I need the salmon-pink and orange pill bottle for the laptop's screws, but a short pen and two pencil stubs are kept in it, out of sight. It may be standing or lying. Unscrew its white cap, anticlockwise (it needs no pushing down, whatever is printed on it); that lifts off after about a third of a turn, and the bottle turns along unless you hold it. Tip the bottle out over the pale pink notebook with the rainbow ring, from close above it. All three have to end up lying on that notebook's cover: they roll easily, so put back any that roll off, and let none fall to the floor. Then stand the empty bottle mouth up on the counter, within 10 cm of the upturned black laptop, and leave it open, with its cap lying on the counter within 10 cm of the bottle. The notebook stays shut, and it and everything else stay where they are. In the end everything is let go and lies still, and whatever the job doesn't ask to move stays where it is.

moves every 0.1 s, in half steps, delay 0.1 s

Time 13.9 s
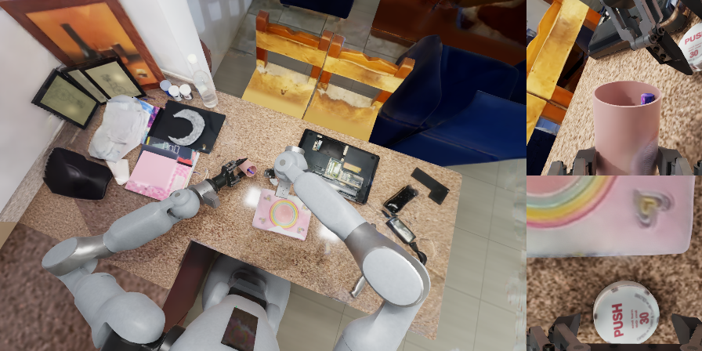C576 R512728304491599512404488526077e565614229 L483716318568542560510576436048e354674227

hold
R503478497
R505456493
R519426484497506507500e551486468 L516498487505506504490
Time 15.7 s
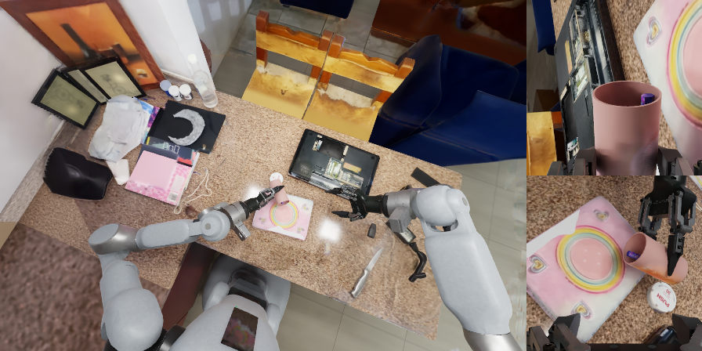C576 R552686274434574513463453580077e611621176 L517712289576546546466588468048e372689239

hold
hold
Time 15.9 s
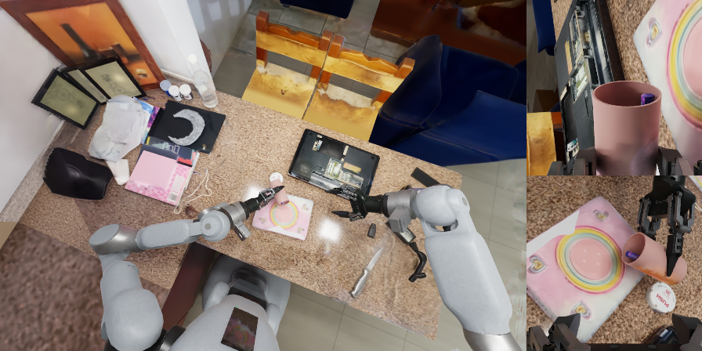C576 R552686274433574513463453580077e611621176 L517712289576546546466588467048e372690239

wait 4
L503502499509506505490
L508504497520510510490
L510510495525514512490
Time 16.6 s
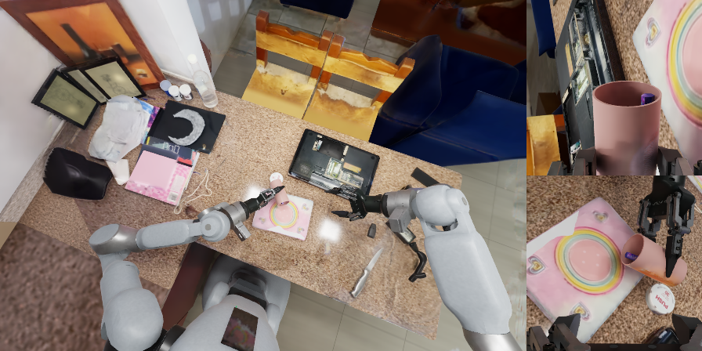C576 R552686274433573513463453580077e611621176 L517711289576545547463589473048e372689239

L511514494527516515490
L510512497530516516490e506500507
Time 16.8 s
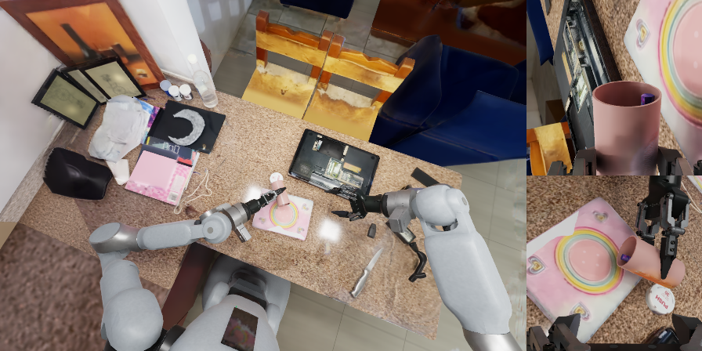C576 R552686274433573513463453580077e611621176 L519712288577544547458589484048e372689240

L512510496530516516490e507502505
L511510494521512512490
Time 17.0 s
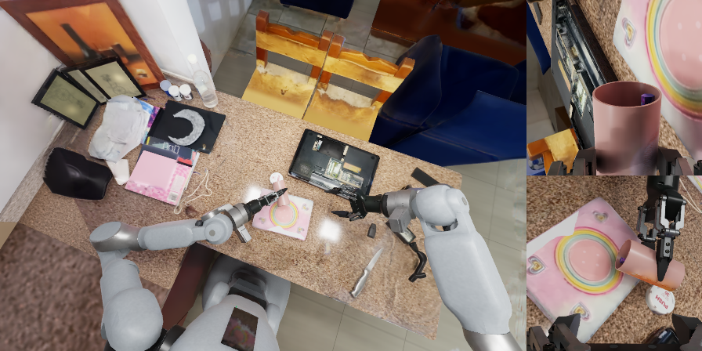C576 R552686274433573513463453580077e611621176 L520712288577543547453588497048e373688241

L508506495515510510490
L506500496514508508490
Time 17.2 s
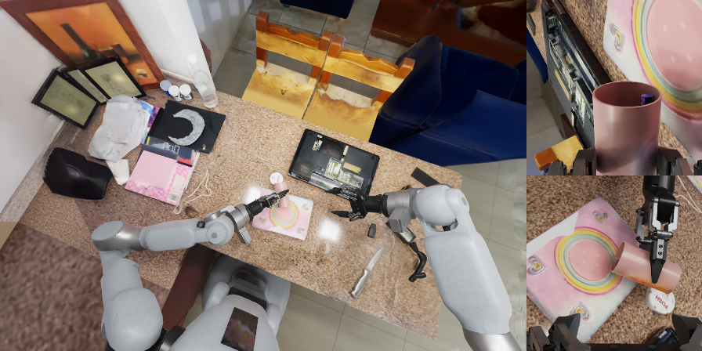C576 R552686274433573513463453580077e611621176 L521713288577543547449586505048e373688242

L503500497514508508490
L502500494512508507490
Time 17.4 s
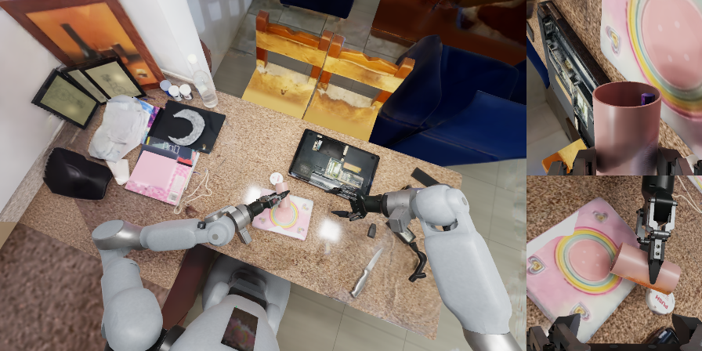C576 R552686274433573513463453580077e611621176 L521713287577542547447584511048e374688242

L501498496512506507490
L504496495512506507490
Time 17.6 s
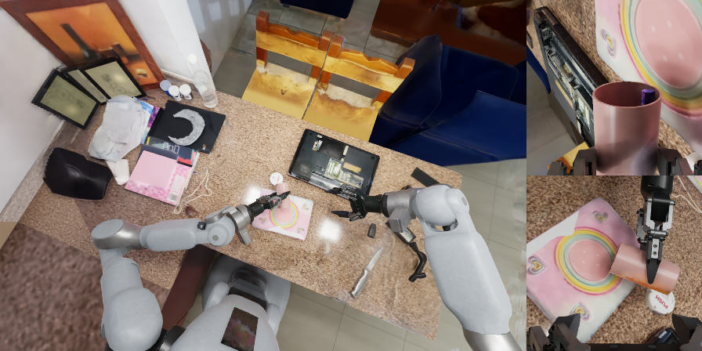C576 R552686274433573513463453580077e611621176 L522713287577542547445582516048e373687243

L505496493512508507490
L505496493512508507490
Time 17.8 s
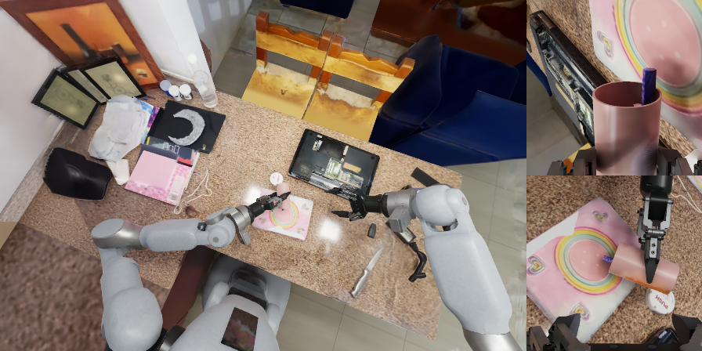C576 R552686274433573513463453580077e611621176 L522712286577542547444580521048e374687243

L503498497512506507490
L503496497516508508490
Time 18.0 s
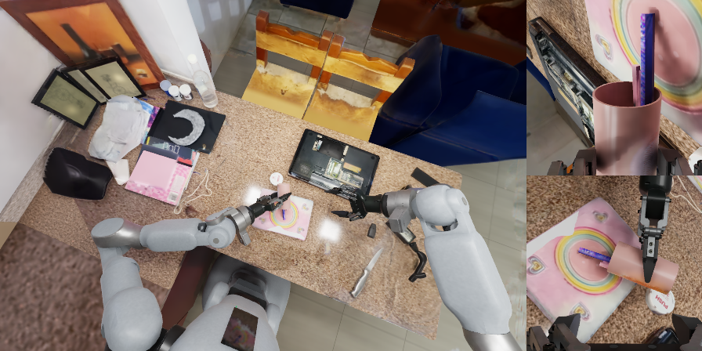C576 R552686274433573513463453580077e611621176 L523712286578541547442577527048e374686244

L504496500518508509490
L504496501518508509490
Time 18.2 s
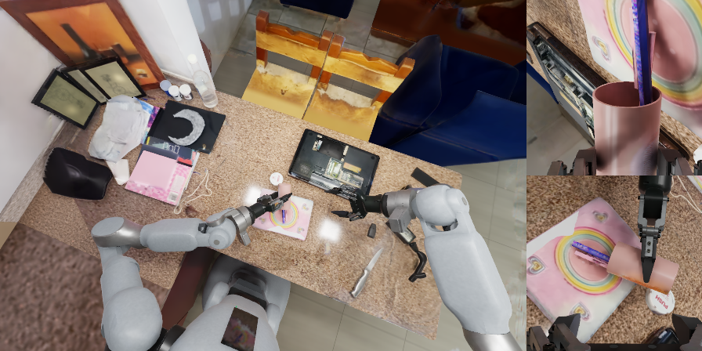C576 R552686274433573513463453580077e611621176 L523711286578541548441574533048e374686245

L504496501518510509490
L502498511516508508490
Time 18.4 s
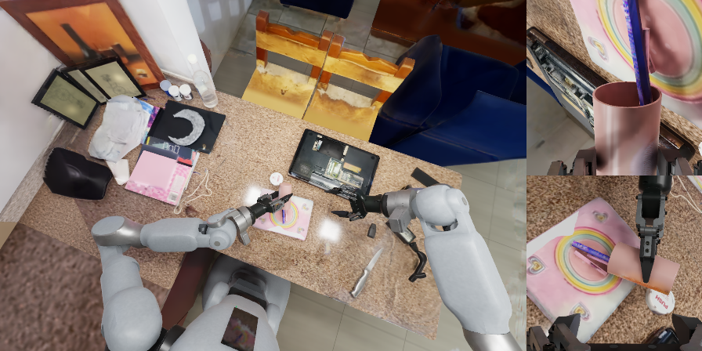C576 R552686274433573513463453580077e611621176 L524710286578540548440570540048e374685246

L501498524514506508490
L500500534507504505490
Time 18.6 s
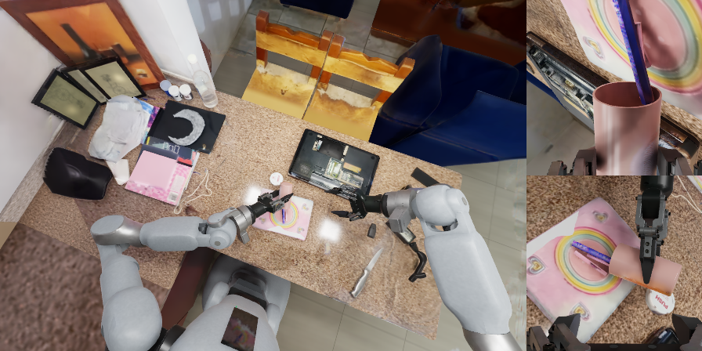C576 R552686274433573513463453580077e611621176 L524710287578539548439566545048e374684247

L497502540
L495500545e502502501
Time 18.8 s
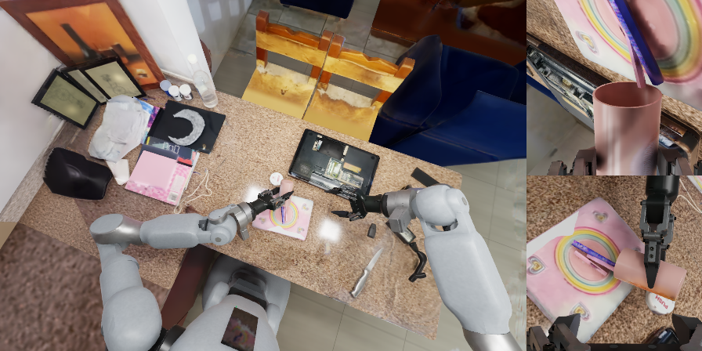C576 R552686274433573513463453580077e611621176 L524710290579540547439564547048e374683247

L495500545e503504499
L497492542496496499490
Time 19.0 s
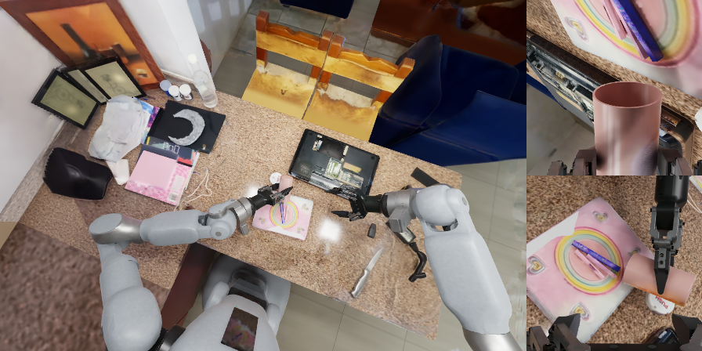C576 R552686274433573513463453580077e611621176 L524710294579540547439564547048e374683247

L497484542494496498490
L501462537492494493490
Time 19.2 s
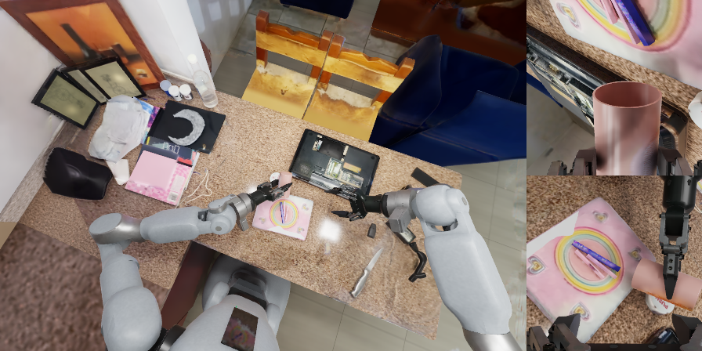C576 R552686274433573513463453580077e611621176 L524709297578540547439565545048e375683248

L498452533487492490490
L499466519491494495490
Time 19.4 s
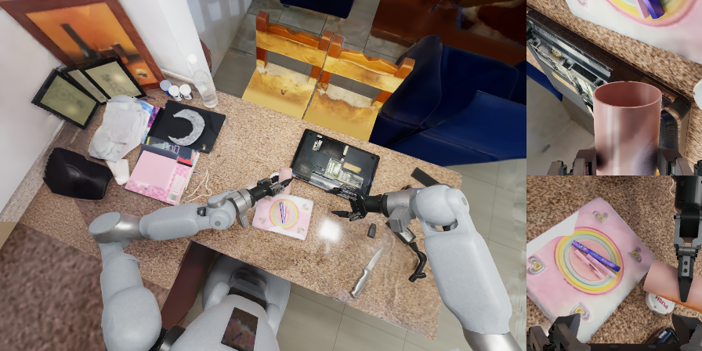C576 R552686274433573513463453580077e611621176 L523706301578540547440568541048e375683249

L500484511
hold
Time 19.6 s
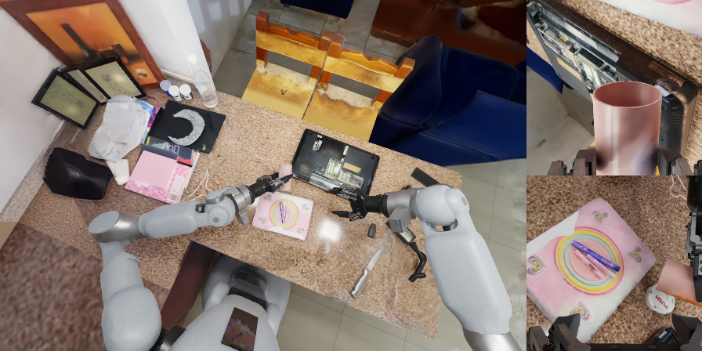C576 R552686274433573513463453580077e611621176 L523702303578540548440570539048e376682249

hold
hold
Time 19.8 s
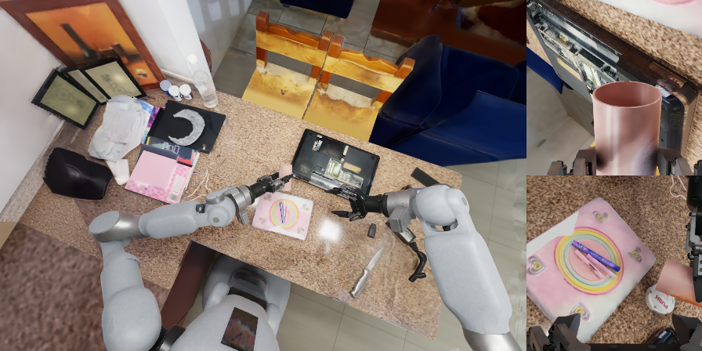C576 R552686274433573513463453580077e611621176 L523702303578540548440570539048e376683249

L499502504488498498490
L497504507475496492490
L494502521459492489490
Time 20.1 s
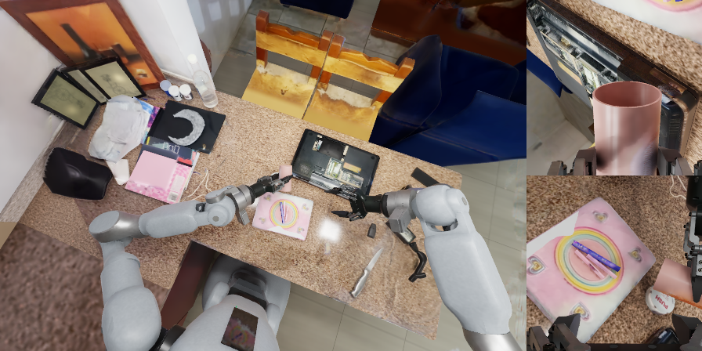C576 R552686274433573513463453580077e611621176 L524703302578542546441572536048e376683249

L494506526447490486490
L493504534443488487490
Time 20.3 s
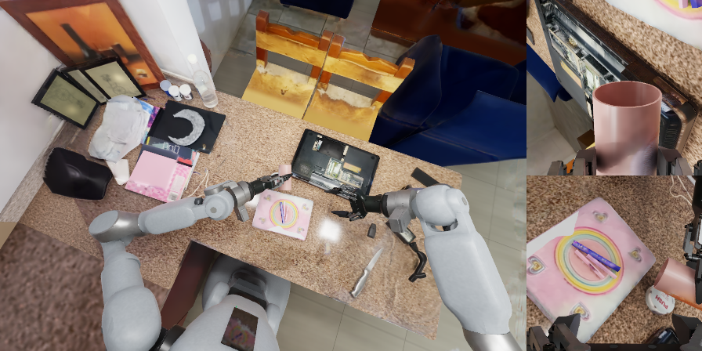C576 R552686274433573513463453580077e611621176 L523704303579546540444581519048e377683250

L491506533441486486490
L491504535441486486490e523520502
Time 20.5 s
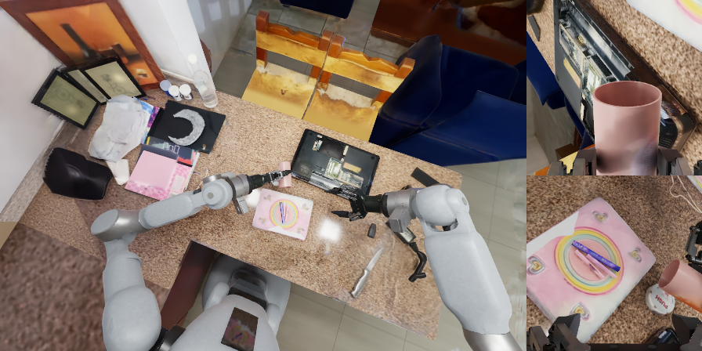C576 R552686274433573513463453580077e611621176 L523705305581550532448585499048e378684251

L489506534443488487490e527524502
L489508534441488486490
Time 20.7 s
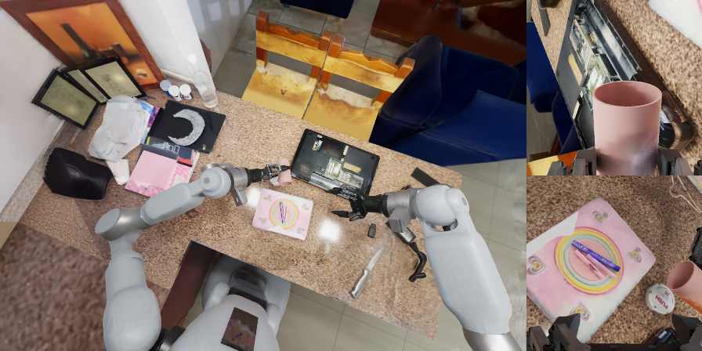C576 R552686274433573513463453580077e611621176 L522705307582552524453585478048e381685251

L489512534441486486490
L491510535441486486490
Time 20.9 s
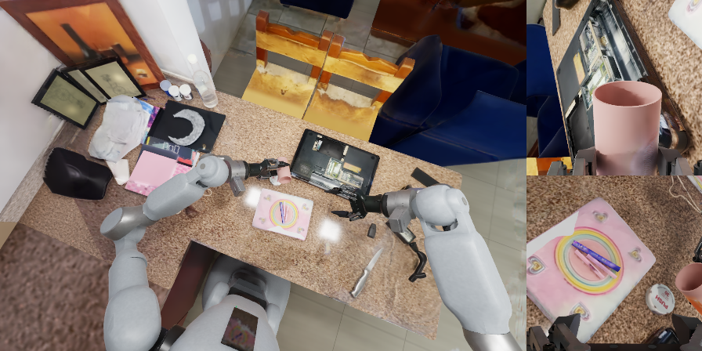C576 R552686274433573513463453580077e611621176 L522705309583552518456582463048e383687251

L491508535439486487490
L490508537439486487490
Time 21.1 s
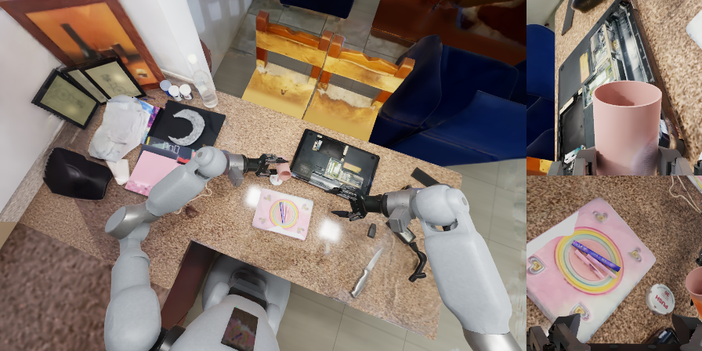C576 R552686274433573513463453580077e611621176 L521706312586550508464571440048e386689252

L490508537441486486490
L489512534439486485490
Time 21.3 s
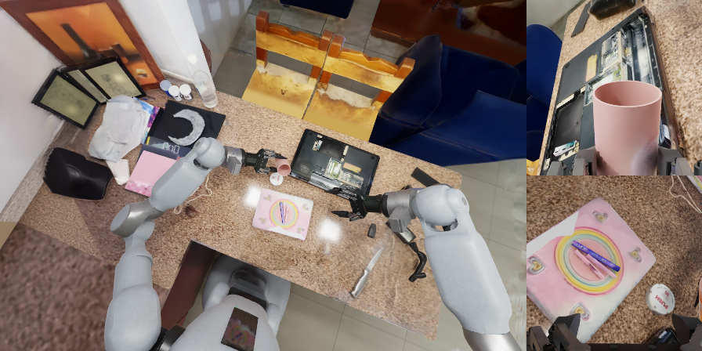C576 R552686274433573513463453580077e611621176 L521707314588547501470558424048e389690253

L490512532439486485490e542522503
L489512534439486487490e544520504
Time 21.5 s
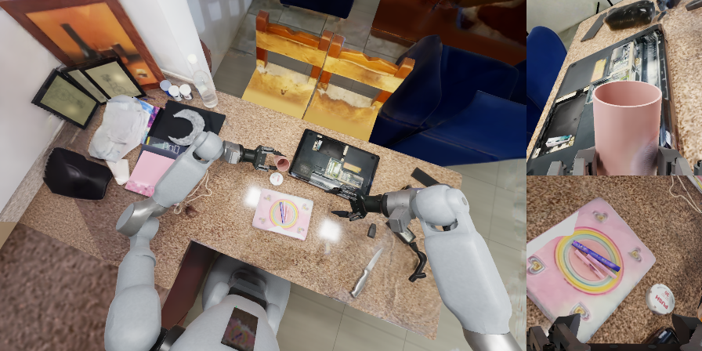C576 R552686274433573513463453580077e611621176 L520708316591541495476542412048e393692254

L490510531439488487490
L491522529449490489490
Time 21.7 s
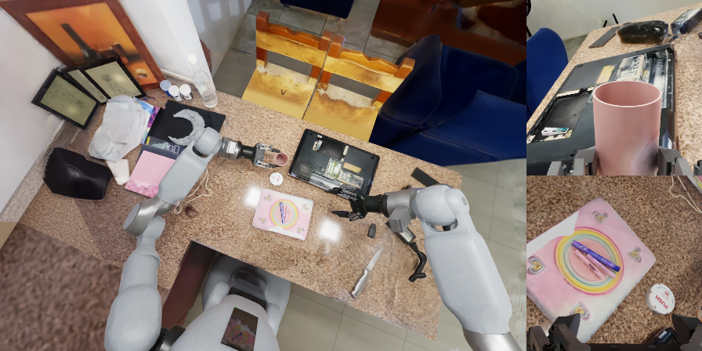C576 R552686274433573513463453580077e611621176 L520708319593535490481522404048e397694254

L492536527457490490490
L494552515476494495490
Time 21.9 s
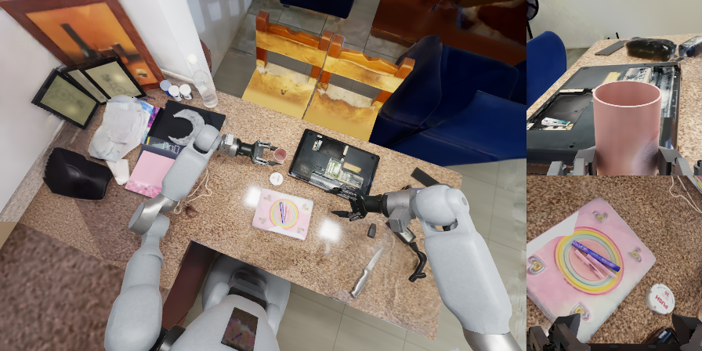C576 R552686274433573513463453580077e611621176 L519710321595529487484507401048e400695255

L495560509492496499490
L497546501
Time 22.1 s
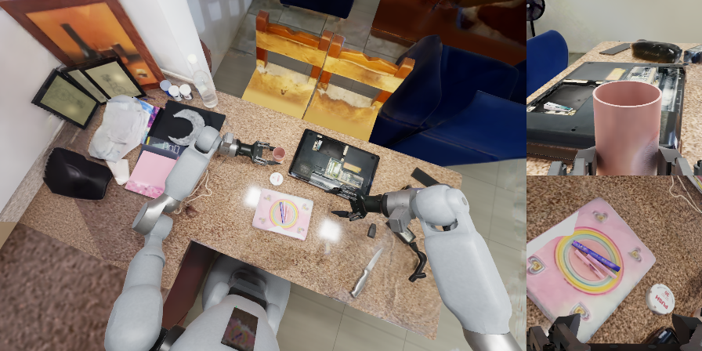C576 R552686274433573513463453580077e611621176 L519715322595527487486500401048e402697254

L500534500
L499516502e494492504
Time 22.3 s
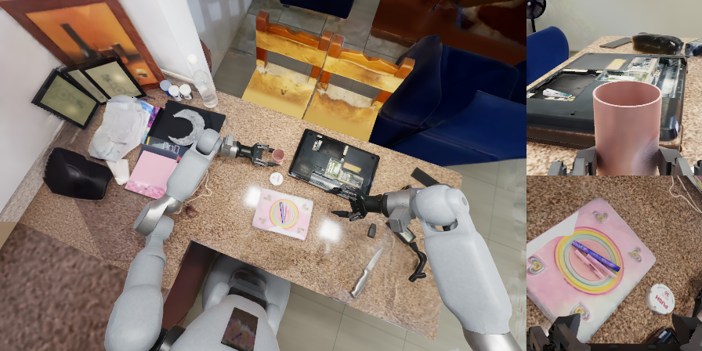C576 R552686274433573513463453580077e611621176 L518720322595527487487500401048e403697254

L499506502e492490505
L497502503
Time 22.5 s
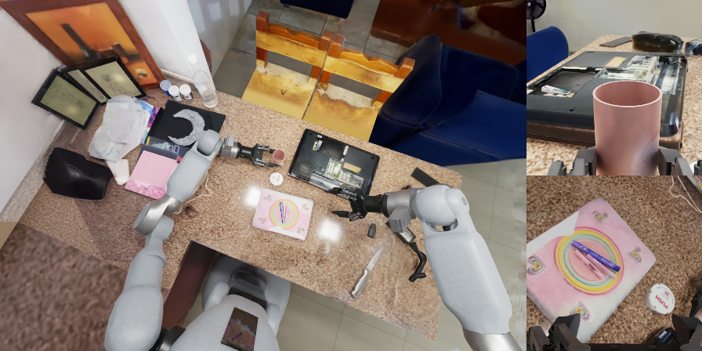C576 R552686274433573513463453580077e611621176 L519721322595527487487500401048e403697254

hold
hold
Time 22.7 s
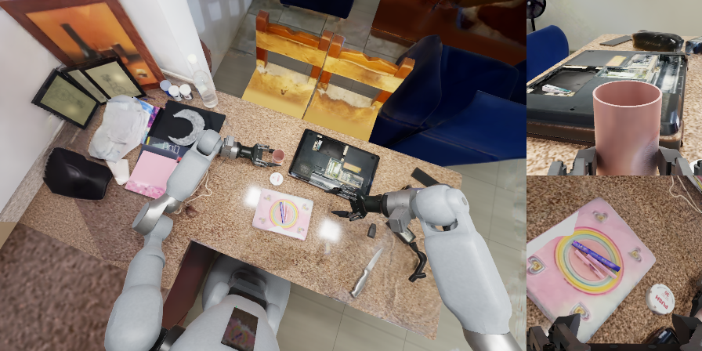C576 R552686274433573513463453580077e611621176 L519721322595527487487500401048e402697254

hold
L497500501500500500531
L497500501500500500531
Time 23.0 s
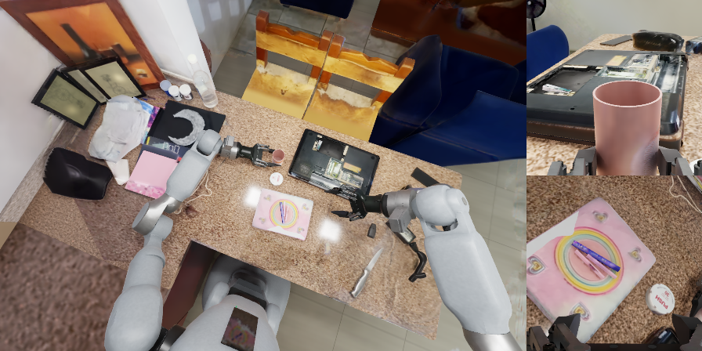C576 R552686274433573513463453580077e611621176 L519721322595527487487500401049e402697254

L500500500500500500528
L500500500500500500511
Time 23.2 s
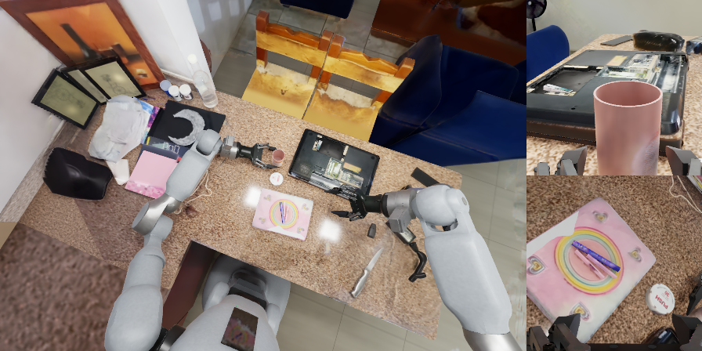C576 R552686274433573513463453580077e611621176 L518721323595527487487500401072e402696254

hold
hold
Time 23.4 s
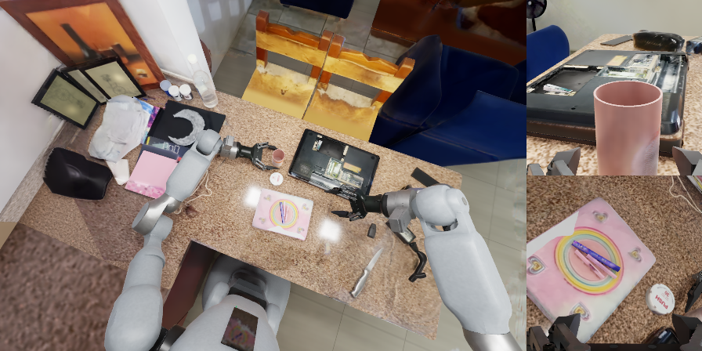C576 R552686274433573513463453580077e611621176 L518721323595527487487500401078e402696254

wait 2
L480494501
L462490505
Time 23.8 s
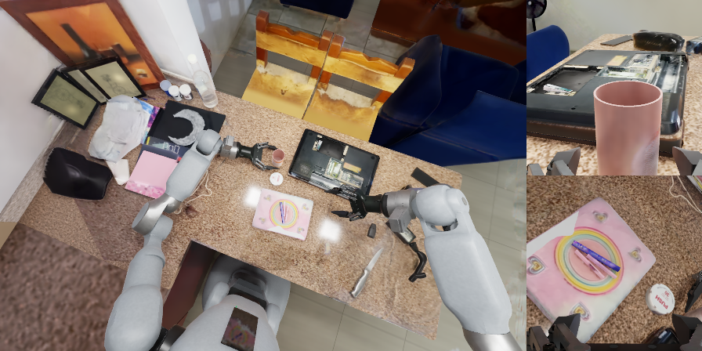C576 R552686274433573513463453580077e611621176 L518721322595527487487500401078e401696254

L436482512
L425474512
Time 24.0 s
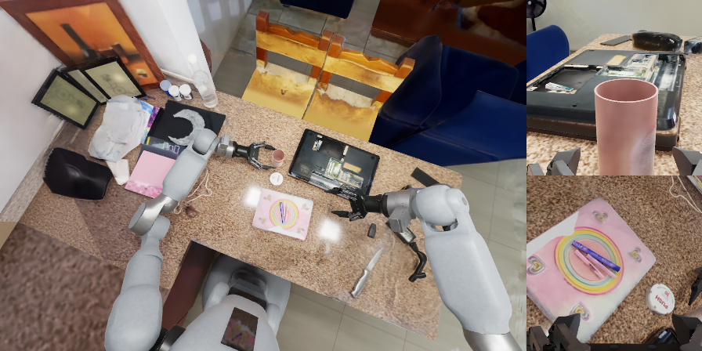C576 R552686274433573513463453580077e611621176 L513720323595527487487499401078e399695254

L422456513
L427442510
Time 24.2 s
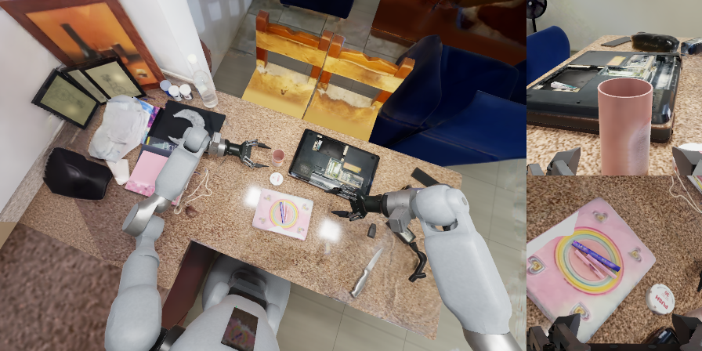C576 R552686274433573513463453580077e611621176 L505716324595527487487499401078e394693253

L445444509e454462504
L458456508e461464506
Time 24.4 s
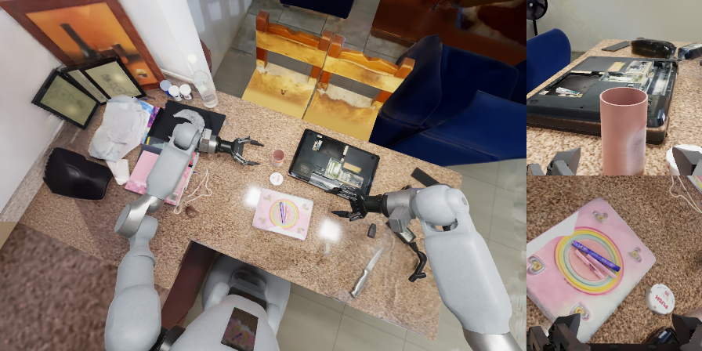C576 R552686274433573513463453580077e611621176 L498710325596527487487499401078e390691253

L482482502
L497498497
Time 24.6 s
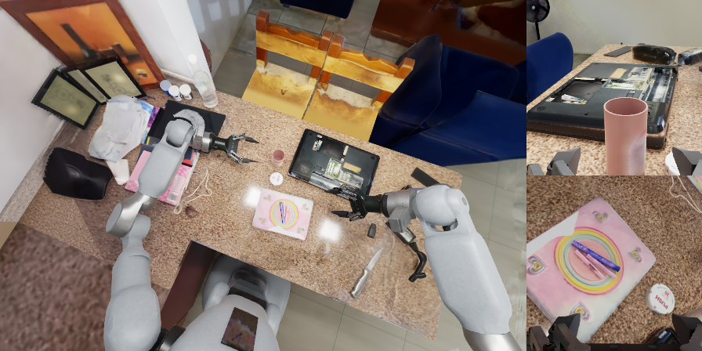C576 R552686274433573513463453580077e611621176 L495707326596527488487500401078e386687254

L503502497
hold
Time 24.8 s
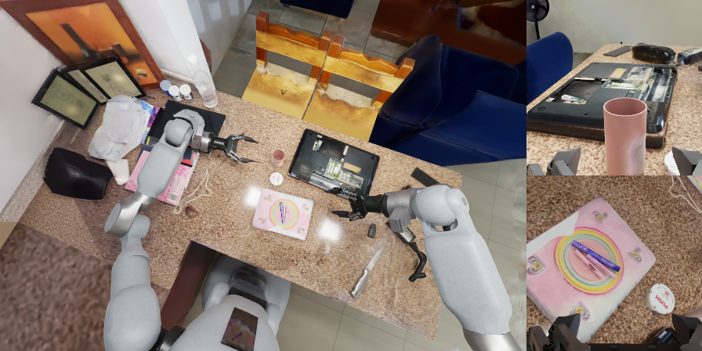C576 R552686274433573513463453580077e611621176 L494707326595527488487500401078e386687254

hold
hold
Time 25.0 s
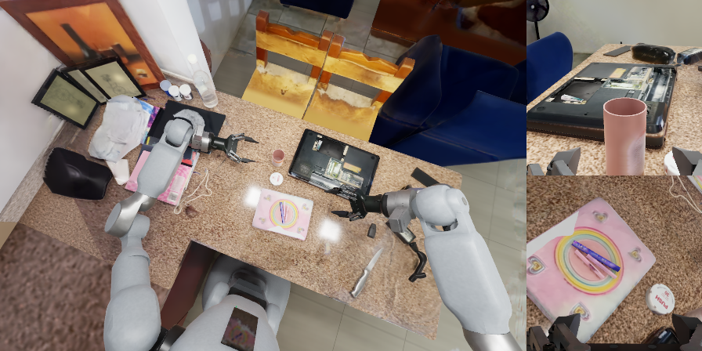C576 R552686274433573513463453580077e611621176 L494707326595527488487500401078e386687254

hold
hold
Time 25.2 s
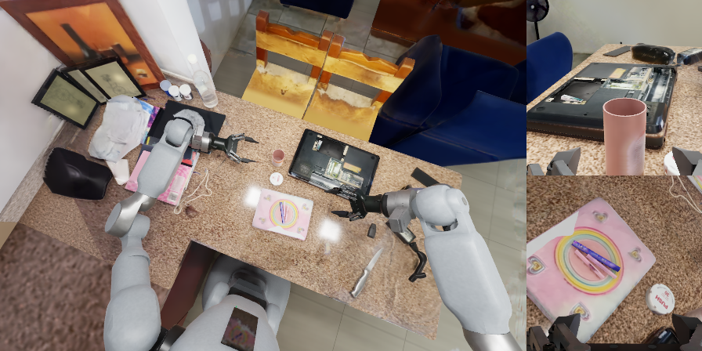C576 R552686274433573513463453580077e611621176 L495707326595527487487500401078e386687254

hold
hold
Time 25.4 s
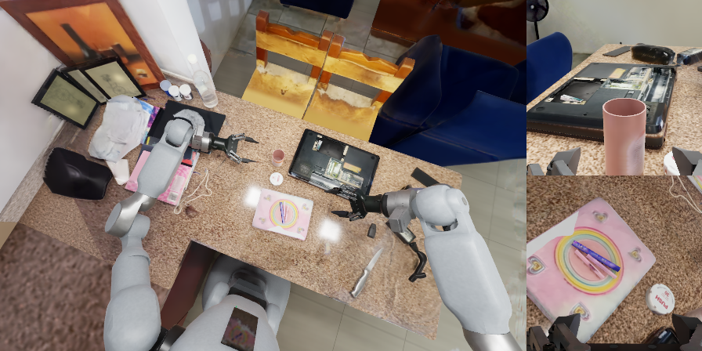C576 R552686274433573513463453580077e611621176 L495707326595527487487500401078e386687254

hold
hold
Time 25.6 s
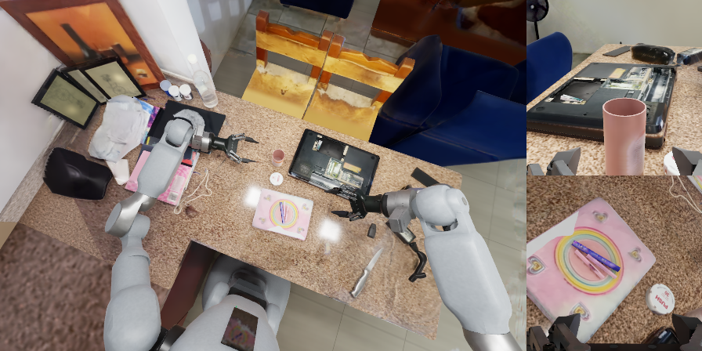C576 R552686274433573513463453580077e611621176 L495707326595527487487500401078e386687254

hold
hold
